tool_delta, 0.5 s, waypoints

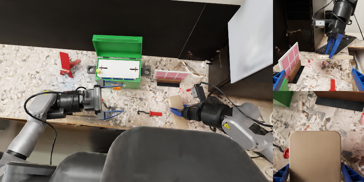R 193 819 138, -50 81 31, 86 44 25, 75. L -67 709 159, 100 2 7, 7 -1 -100, 100. Camera 914, 0 97 26, 100 0 0

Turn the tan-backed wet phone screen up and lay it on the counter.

R502433490560510479473 L498506511494507500501
